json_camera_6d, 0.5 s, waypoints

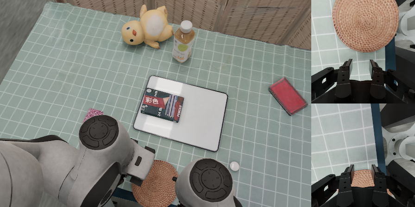R 86 256 686, -1 41 91, -39 84 -38, 34. L -82 190 716, 5 43 90, -39 84 -38, 34. Camera 785, 0 -41 -91
{"right": {"position": [0.086, 0.256, 0.686], "rotation": [0.921, 0.360, -0.150, -0.390, 0.840, -0.378], "gripper": 0.034}, "left": {"position": [-0.082, 0.190, 0.716], "rotation": [0.918, 0.335, -0.212, -0.393, 0.839, -0.376], "gripper": 0.034}}

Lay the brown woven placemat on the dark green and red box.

{"right": {"position": [0.084, 0.262, 0.684], "rotation": [0.917, 0.364, -0.161, -0.398, 0.837, -0.374], "gripper": 0.035}, "left": {"position": [-0.084, 0.197, 0.714], "rotation": [0.919, 0.333, -0.213, -0.392, 0.840, -0.376], "gripper": 0.034}}
